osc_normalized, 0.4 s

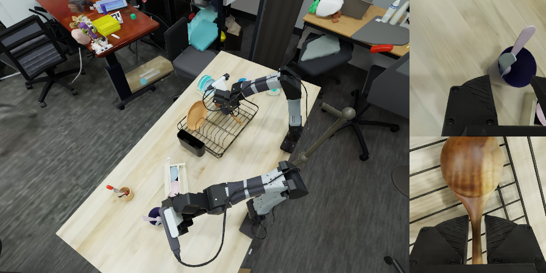R 396 -204 54, 29 -38 -88, -38 -89 26, 19. L 293 502 185, 57 47 -68, 77 -59 24, 51. Camera 63 583 1060, 29 -46 -84, -85 -53 0

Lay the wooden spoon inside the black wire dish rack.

[-0.004, 0.000, -0.065, 0.059, -0.028, -0.001, 0.73, 0.000, 0.000, 0.000, 0.000, 0.000, 0.000, -0.08]
